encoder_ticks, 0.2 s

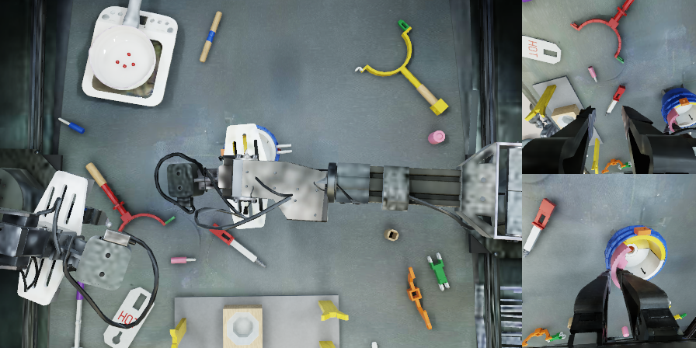R joints -4 28 -18 -5 78 -6, 47 18 106, 9 1 -100, 99 7 9, 6. L joints -9 -31 28 -2 77 5, -43 227 233, -8 -25 -96, 96 -28 -1, 24. Camera 0 7 849, 7 0 -100, 0 -100 0
2001,2365,1839,1991,2937,1979,6,1941,1693,2362,2030,2924,2110,24

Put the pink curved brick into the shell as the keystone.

1997,2369,1839,1993,2938,1983,0,1941,1693,2362,2030,2924,2110,25
